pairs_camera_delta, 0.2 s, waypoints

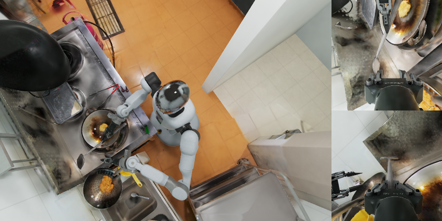R -500 246 1356, -57 82 6, -58 -46 67, 17. L -465 375 1294, -86 6 51, 50 34 80, 50. Camera 1754, 0 -19 -98

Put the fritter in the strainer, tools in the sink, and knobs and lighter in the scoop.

R: position x=-2 y=+18 z=-10 rotation rx=-1.0 ry=+0.1 rz=+0.1 grip=-17 | L: position x=-20 y=-52 z=+14 rotation rx=-7.3 ry=-3.6 rz=+8.9 grip=+1
